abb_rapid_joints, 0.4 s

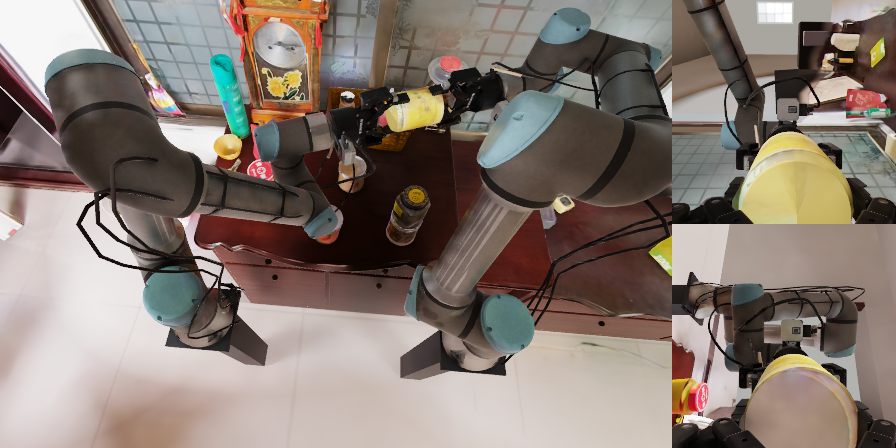R joints 69 -73 86 -14 -43 -90, 420 -158 386, -37 93 0, 0 0 100, 80. L joints 34 -78 128 -230 -102 -90, 397 -107 386, 37 -93 0, 0 1 -100, 82. Camera -184 7 957, 46 2 -89, 8 -100 2
T_ROB_R: MoveAbsJ [69.2,-72.8,86.3,-13.8,-42.9,-89.6], vmax, fine, tool0;
T_ROB_R: g_MoveTo 80.1;
T_ROB_L: MoveAbsJ [34.0,-77.9,128.3,-230.3,-101.9,-89.9], vmax, fine, tool0;
T_ROB_L: g_MoveTo 82.5;

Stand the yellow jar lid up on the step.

T_ROB_R: g_MoveTo 40.3;
T_ROB_L: g_MoveTo 87.6;
